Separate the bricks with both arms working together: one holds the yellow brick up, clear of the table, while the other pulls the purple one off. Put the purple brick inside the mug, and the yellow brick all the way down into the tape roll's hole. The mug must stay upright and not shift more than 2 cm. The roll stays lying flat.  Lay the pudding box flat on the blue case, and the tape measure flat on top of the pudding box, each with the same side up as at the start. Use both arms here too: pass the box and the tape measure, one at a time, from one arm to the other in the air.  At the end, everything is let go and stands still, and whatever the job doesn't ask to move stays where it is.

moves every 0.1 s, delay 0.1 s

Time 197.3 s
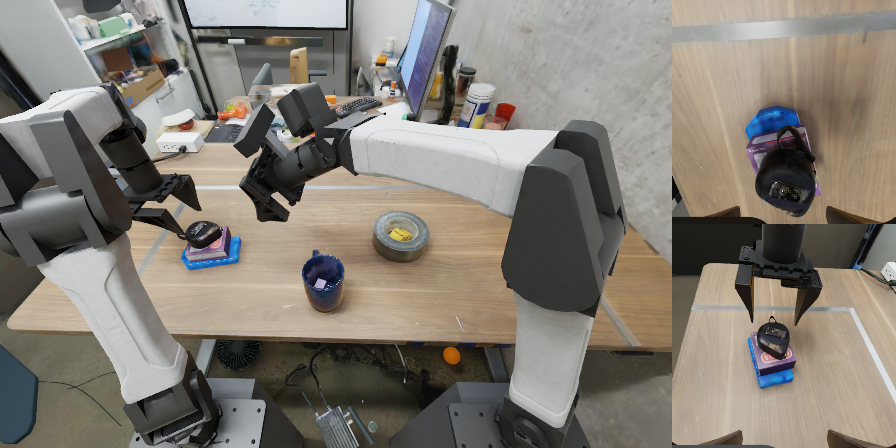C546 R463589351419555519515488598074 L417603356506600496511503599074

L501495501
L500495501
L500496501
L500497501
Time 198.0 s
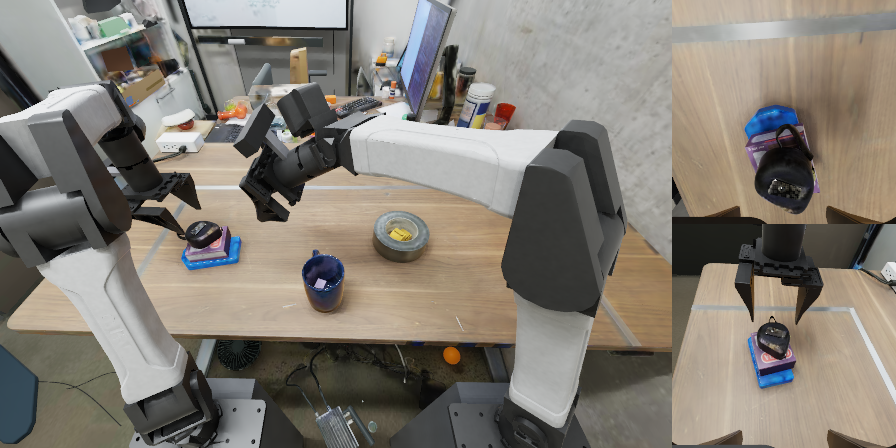C546 R463589351419555519515488598074 L417603356505600497511502599074

done
